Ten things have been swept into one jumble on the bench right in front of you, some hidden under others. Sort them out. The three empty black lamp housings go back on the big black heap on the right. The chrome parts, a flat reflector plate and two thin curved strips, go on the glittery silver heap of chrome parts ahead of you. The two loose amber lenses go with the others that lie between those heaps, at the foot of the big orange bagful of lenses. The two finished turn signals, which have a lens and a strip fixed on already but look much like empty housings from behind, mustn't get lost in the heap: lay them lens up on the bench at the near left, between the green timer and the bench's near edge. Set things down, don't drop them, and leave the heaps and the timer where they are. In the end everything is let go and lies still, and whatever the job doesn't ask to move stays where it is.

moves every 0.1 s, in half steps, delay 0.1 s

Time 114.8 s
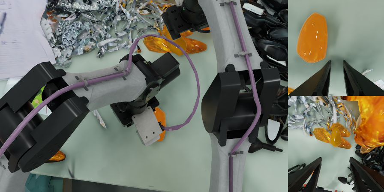C568 R540677368504599512590491542064 L511706319502600498416501446028

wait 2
L497470497
L496440499
L480428499
L469416505
L445428511504502495500
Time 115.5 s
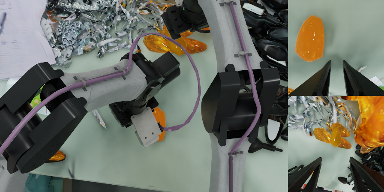C568 R540678368504599512590491542064 L509702317500600496416498447028

L423448512504504495500
L400470511
L424480508502506501500
L437484511504510498500
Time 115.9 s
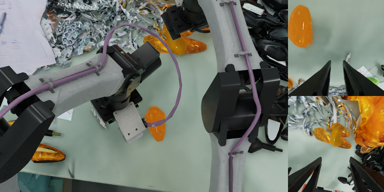C568 R540678368504599512590491542064 L496698317500600495417498445028

L446488514505512497500
L448490511505510497500
L464500517507508495500
L484508518508508494500
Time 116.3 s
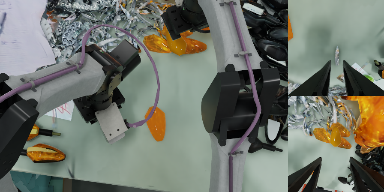C568 R540678368504599512590491542064 L489699317500600494415496447028

L494514516510506495500
L496514517510504495500
L497512519507502495500
L496510517505502497500
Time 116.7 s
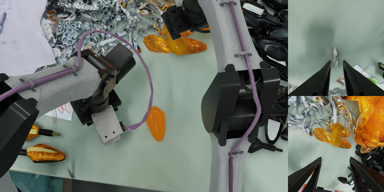C568 R540678368504599512590491542064 L488703317501600496414499449028

L493512518
L491514513
L492512512
L494510510
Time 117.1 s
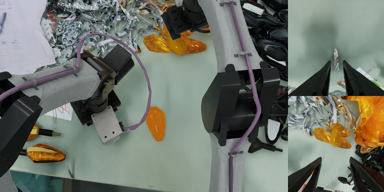C568 R540678368504599512590491542064 L488705318502600496414499449028

L495504512
L494500510
L494500510
L494500510
L494500510
L494500510
L494500510
L494500510
L494500510503502500479
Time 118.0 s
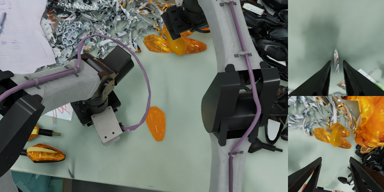C568 R540678368504599512590491542064 L488706318502600497414500449028

L494500510503502500479
L491500508502502501490
L490500505
L490500505
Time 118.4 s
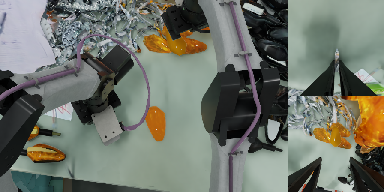C568 R540678368504599512590491542064 L489706318503600497413501450010

L490500505
L490500505
L490500505
L490500505
L490500505
L490500505
L490500505
L490500505
L490500505
R500500500500500500509 L489470506502498501490
R500500500500500500509 L489440509502496501490
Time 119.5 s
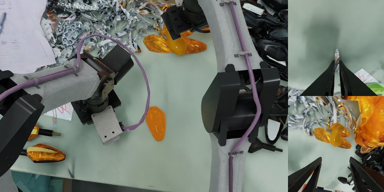C568 R540678368504599512590491542068 L488706318503600497413501450010

R500500500500500500506 L489440509502496501490
L494416522506494500491
L492404527507492498491
L492416525506492500491
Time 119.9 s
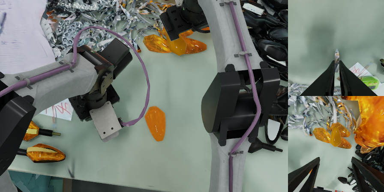C568 R540678368504599512590491542073 L488699320502600496414500448010

L483428541506486500490
L474442557504482501491
L474454557504480501491
R498502487 L473470567504480501491
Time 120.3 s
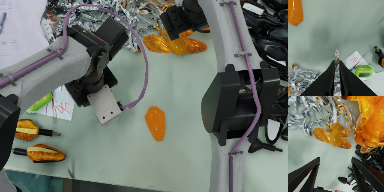C568 R540678368504599512590491542073 L485690329505600500419504441010

R494504476497502500500 L472484569502480501491
R492506464 L470490580502476501491
R490488472 L478486565504480501491
R483476459506506502500 L479486564506482500491
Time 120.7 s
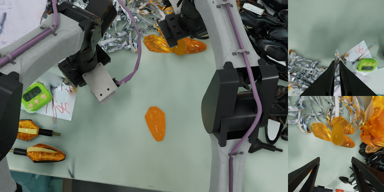C568 R540683363505600506590493542073 L481690340504600500426504433010

R478474443509508502500 L478486568506482500491
R475484420506508502500 L475486587506478500491
R479482445507506504500 L478488565506482500491
R478486452509508505500 L477488563503482500491
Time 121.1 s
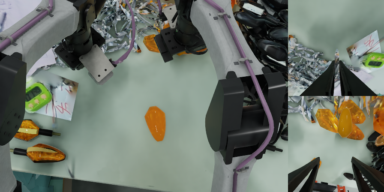C568 R537683352505600504591494540073 L478690351505600503432505427010

R478492449507510504500 L479486564503482500491
R476500424503512503500 L476486588506480500491
R479492442503508503500 L476488564506482500491
R478490443505510504500 L474490560503482500490
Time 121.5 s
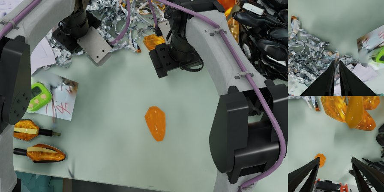C568 R534685342505600503593494537073 L475691362506600505437507422010

R477494441506512505500 L475490563503484500491
R476504418502514504500 L476490585507482498491
R479498436502510504500 L475492563506484500491
R478496446502512504500 L476504548503484500491
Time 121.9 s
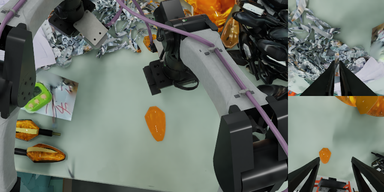C568 R531687332505600502594494534073 L471691373506600508443510419010

R481496452502514507500 L483508541503486500491
R483500443498514506500 L485512548506488500491
R487496451498510506500 L486508538506488500491
R486494458499510507500 L488510529507490498491
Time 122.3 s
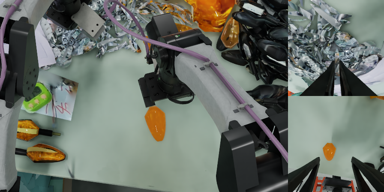C568 R529688326505600501596495529073 L469695378506600508446509416010

R489496461498510506500 L493508523508490499491
R489496461498510506500 L497510521510492498491
R491496465498510506500 L497516516507492498491
R492496467498508506500 L495518512506492500491
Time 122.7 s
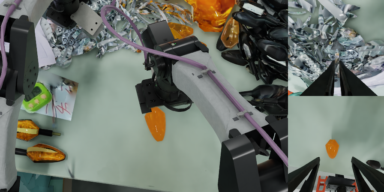C568 R527688322504600500597496525073 L469697380506599510448511415010

R492496469499508504500 L495514514507492498491
R492494469499508504500 L495514514507492498491
R491494471499506504500 L494514513507494498491
R494494476499506504500 L495506514507494498491
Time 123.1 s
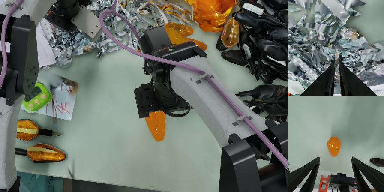C568 R527689319503600499597497522073 L468701380506599511449513415010

R496494480 L495500512506494500491
R499494483 L495496512506494500491
R499492483 L495496509504494498491
R498492485 L495496509503494500491
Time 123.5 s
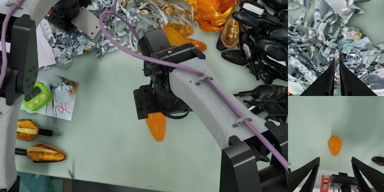C568 R526689318503600498598497520073 L468701380506599512449514415010

R498492485 L496496507503494500491
R498492487 L496496507
R499496492 L496496507
R500500494 L496496505
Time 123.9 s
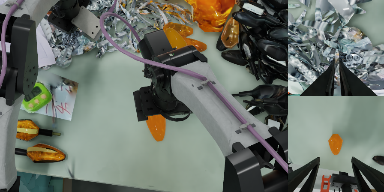C568 R526688317502600499598499520073 L468701381507599512451514414010

R501502496 L496496505
L497496503
hold
L503496500
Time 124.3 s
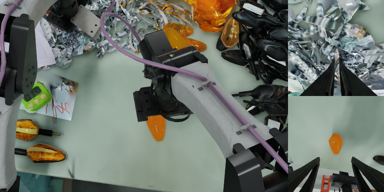C568 R526688317501600499598499520073 L468701382507599514452515414010

L503496500
hold
L503496500
L503496500
L503496500
L503496500
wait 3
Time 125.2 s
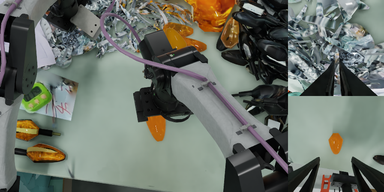C568 R526688317502600499598499520073 L467701382506599513452515414010

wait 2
R498528514 L500500500500500500516
R496550526 L500500500500500500516
R495554527 L500500500500500500513
R496560526
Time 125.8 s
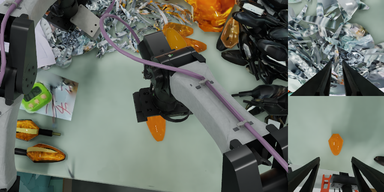C568 R526692318502600497598498520073 L467701382506599513452515414025

R494552522503498503500
R497550519
R497546519
R497540519
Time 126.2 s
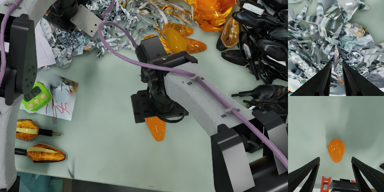C568 R525699318502600497598498521073 L467701382506599513452515414025

R498534517
R500532516
R499530513
R501526511
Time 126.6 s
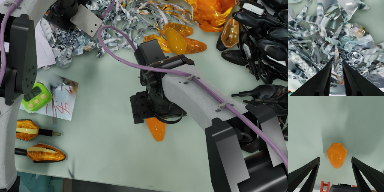C568 R525702320502600498598499521073 L467701382506599513452515414025

R502526510
R502526510
R502524507
R502518507
